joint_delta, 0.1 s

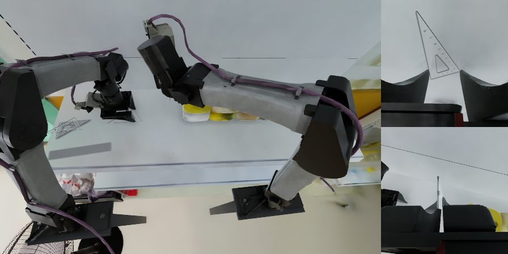R joints 50 103 82 -11 36 16, 390 9 196, 89 15 -43, 20 -98 6, 2. L joints -19 117 84 -59 0 -111, 352 154 22, -3 1 -100, 100 3 -3, 57. Camera -32 -10 618, 46 -9 -88, -10 -99 5

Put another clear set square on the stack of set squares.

R500500500500500500498 L501486511495507496483
